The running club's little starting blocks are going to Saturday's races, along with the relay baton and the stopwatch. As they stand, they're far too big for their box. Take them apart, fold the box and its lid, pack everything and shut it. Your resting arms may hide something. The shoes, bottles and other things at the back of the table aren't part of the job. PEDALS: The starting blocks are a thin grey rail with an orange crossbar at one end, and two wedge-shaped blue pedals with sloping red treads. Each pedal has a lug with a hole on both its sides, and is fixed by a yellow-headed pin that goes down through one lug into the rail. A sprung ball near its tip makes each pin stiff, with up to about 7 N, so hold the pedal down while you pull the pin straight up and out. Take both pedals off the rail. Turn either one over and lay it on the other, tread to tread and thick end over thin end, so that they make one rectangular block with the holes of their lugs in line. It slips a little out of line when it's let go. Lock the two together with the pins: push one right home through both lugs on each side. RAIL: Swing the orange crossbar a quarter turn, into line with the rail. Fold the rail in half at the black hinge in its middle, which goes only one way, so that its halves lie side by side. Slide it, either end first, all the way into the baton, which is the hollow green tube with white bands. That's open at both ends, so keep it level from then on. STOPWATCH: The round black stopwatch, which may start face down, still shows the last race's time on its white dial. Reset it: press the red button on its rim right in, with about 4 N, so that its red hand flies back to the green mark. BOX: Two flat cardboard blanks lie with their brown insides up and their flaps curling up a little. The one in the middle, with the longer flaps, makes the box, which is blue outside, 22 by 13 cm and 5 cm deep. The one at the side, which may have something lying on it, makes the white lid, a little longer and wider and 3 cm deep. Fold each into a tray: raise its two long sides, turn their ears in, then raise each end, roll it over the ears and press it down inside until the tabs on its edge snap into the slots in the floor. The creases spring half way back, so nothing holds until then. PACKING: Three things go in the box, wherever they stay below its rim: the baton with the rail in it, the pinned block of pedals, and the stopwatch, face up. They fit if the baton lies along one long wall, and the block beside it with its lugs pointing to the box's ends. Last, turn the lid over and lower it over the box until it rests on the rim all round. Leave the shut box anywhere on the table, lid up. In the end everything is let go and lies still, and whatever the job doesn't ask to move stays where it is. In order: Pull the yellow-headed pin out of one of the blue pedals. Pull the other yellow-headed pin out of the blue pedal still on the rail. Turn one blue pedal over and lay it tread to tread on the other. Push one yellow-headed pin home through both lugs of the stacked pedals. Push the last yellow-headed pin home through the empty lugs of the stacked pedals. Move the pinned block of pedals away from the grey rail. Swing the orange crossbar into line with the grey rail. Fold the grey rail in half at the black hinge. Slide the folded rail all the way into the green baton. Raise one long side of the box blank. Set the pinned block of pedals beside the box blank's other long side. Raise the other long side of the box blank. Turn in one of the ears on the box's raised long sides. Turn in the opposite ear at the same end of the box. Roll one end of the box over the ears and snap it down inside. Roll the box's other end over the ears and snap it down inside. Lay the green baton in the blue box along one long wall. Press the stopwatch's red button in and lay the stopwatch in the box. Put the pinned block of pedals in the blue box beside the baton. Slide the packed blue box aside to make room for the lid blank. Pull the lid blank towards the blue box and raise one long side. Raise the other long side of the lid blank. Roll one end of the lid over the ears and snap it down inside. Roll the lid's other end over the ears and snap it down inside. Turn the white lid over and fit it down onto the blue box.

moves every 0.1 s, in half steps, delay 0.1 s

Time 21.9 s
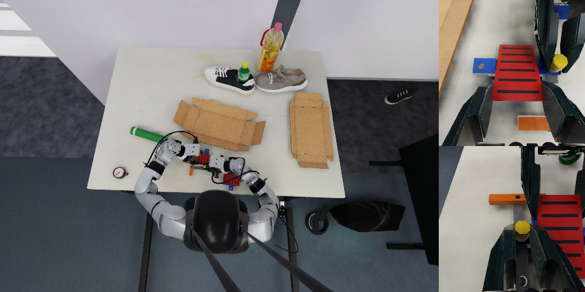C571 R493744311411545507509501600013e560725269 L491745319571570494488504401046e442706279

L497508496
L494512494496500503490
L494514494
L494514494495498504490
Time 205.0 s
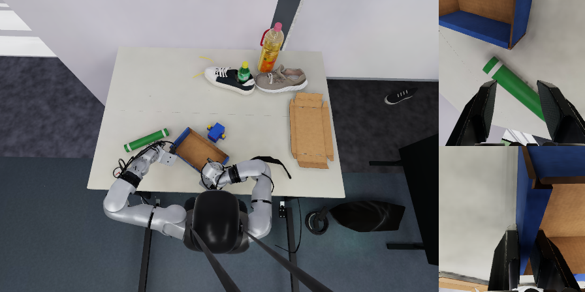C571 R509744308521595524423501563008e543693294 L447730327505588547452543424042e429679263

R506504506504506497493e490482501 L448496510502456480500
R503502506e489476503 L447496509502456480500
R503500504 L447496509504456481505
R503502502 L447496509504456481505
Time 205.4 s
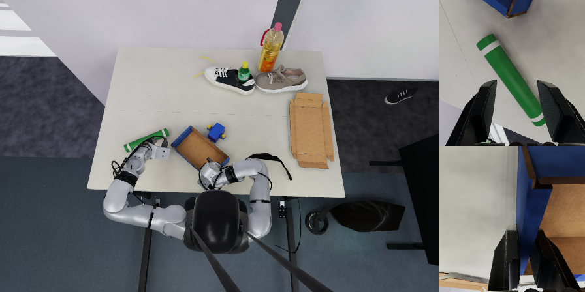C571 R509745308522595524426501567008e540690294 L439729329503587549477548415044e429678263

R503500504 L448496510505456480500
R503500504 L448496510505456480500
R502498505e490476501 L450496511505456480500
R500498504e490472501 L450494511504456481500
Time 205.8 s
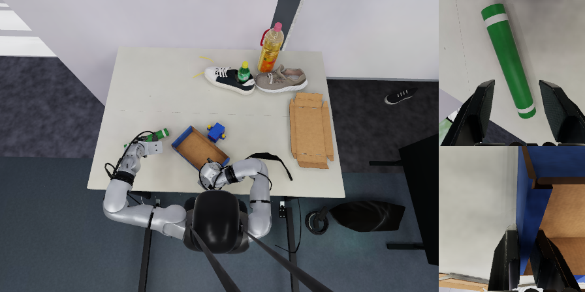C571 R509745308523594524426501567008e540690294 L431728331500586551504551414047e429679263

L451502509504458481500
R502504497 L453508510505460482500
L467520509504474489500
L478526506503484495500
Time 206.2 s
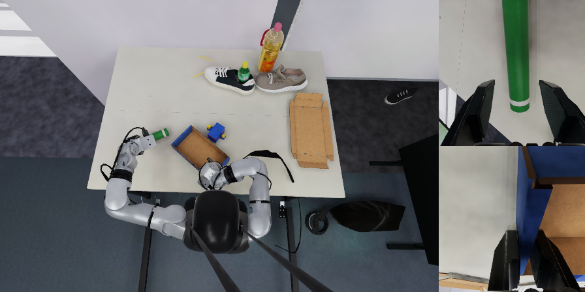C571 R509745309523594524426501567008e539687294 L425730333498586552528550418047e429680265

Re491480500 L486528501501492498500
Re491478500 L488526500
L491520500
L491518500
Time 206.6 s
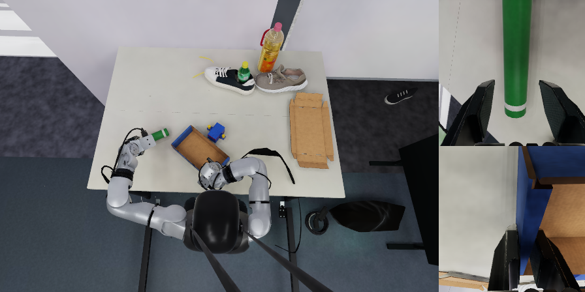C571 R509745309523594524426501567008e538685294 L423734334497585552533550420047e430683266

L489516499
L491516500500496500500
L491516500
L491512500
